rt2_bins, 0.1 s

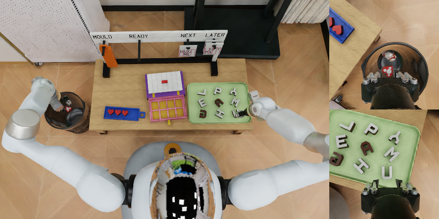R 402 -396 284, 17 5 -98, 27 -96 0, 51. L 433 597 299, 0 0 -100, -61 79 0, 33. Camera 32 32 1584, 29 1 -96, 0 -100 -1

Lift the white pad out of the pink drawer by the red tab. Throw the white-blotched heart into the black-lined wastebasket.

0 132 129 122 128 128 128 125 128 128 128 128 128 128 99
